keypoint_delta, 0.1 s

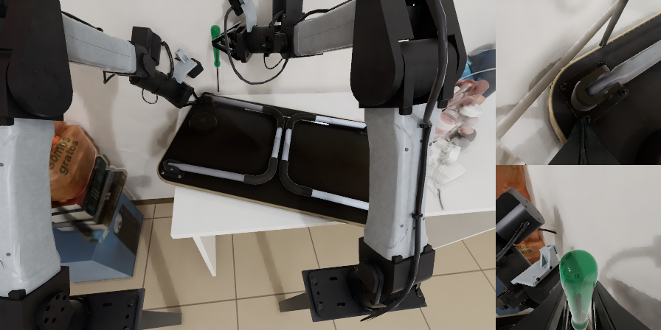R -59 274 578, -92 22 32, 33 1 94, 22. L -137 437 544, 56 72 42, 68 -11 -72, 0. Camera 460, 4 82 58, 100 -5 0

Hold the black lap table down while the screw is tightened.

R499505500507499515491498474 L499511496497505494497506494
